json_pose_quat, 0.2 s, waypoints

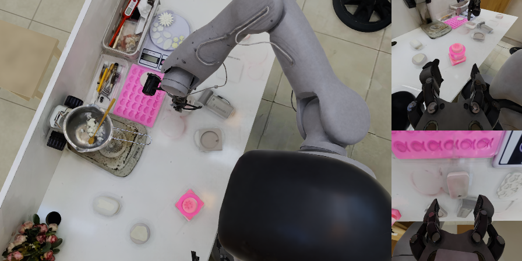R 376 -283 63, -1 0 -100, 0 -100 0, 87. L 148 146 133, 65 -71 -27, -74 -67 0, 68. Camera 228 9 1235, 6 -17 -98, -94 -33 0
{"right": {"position": [0.376, -0.283, 0.063], "rotation": [0.001, 1.000, -0.001, -0.003], "gripper": 0.087}, "left": {"position": [0.148, 0.146, 0.133], "rotation": [0.243, 0.729, -0.325, 0.552], "gripper": 0.068}}

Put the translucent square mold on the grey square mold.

{"right": {"position": [0.379, -0.284, 0.059], "rotation": [0.002, 1.000, -0.008, -0.003], "gripper": 0.086}, "left": {"rotation": [0.243, 0.728, -0.325, 0.552]}}
